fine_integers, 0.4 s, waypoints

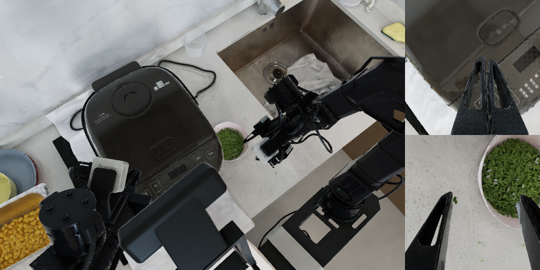R 208 -245 91, 21 51 -84, 97 2 26, 51. L 283 23 293, 51 -59 -62, -75 -66 1, 0. Camera 133 -14 774, 26 -21 -94, -63 -77 0
20758,-24492,9094,-19186,-20926,-7996,5067,28317,2344,29338,23127,-10473,11136,0

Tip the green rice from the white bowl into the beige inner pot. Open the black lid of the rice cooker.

20680,-24494,8677,-19122,-20884,-7898,4993,28317,2344,29338,23119,-10513,11156,0
